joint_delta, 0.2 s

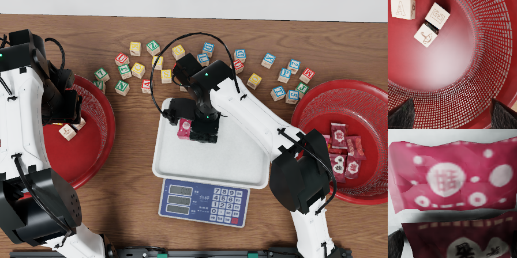R joints 38 127 111 -75 -1 -45, 342 7 96, -1 -1 -100, 99 -14 -1, 85. L joints 16 104 98 -85 0 16, 320 343 185, -1 0 -100, 0 -100 0, 62. Camera 27 70 913, 35 -4 -94, -1 -100 4

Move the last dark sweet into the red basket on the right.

R495501485502502490487
